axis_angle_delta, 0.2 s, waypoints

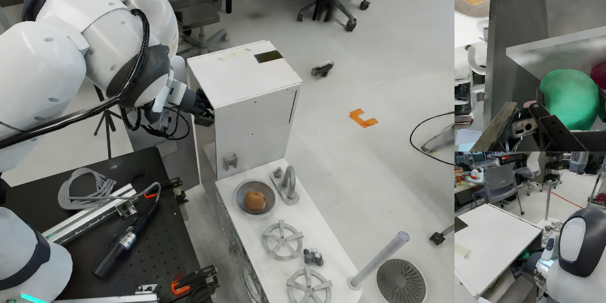R 546 363 270, 78 -21 -60, 26 96 0, 51. Camera 312 -354 1029, 21 58 -78, 94 -34 0

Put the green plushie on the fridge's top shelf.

position: 1.3 1.2 -1.9; rotation: 0.38 -0.46 0.80 1.6; gripper: 1.0
